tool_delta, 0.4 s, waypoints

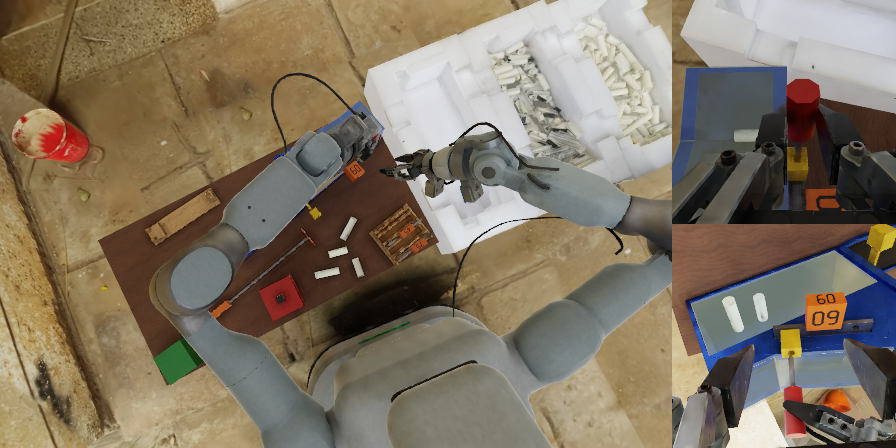R 144 1102 252, -62 77 16, -68 -44 -58, 61. L 97 1095 322, 44 81 38, 65 0 -76, 18. Camera 1493, 0 100 9, 100 0 0

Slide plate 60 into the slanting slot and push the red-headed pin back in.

R500500500500500500501 L492500504500500500482
